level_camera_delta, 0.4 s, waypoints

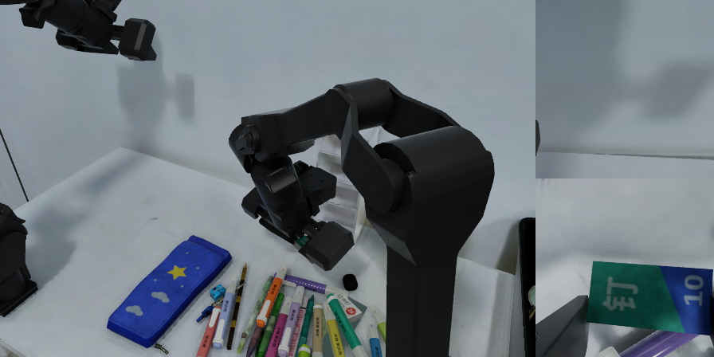R 59 476 509, 29 93 23, 66 -2 -76, 45. L -249 246 777, 36 63 69, 89 -2 -45, 86. Camera 536, 0 56 83, 100 0 0

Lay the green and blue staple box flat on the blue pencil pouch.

R409498504498445501494 L500500500500500500500
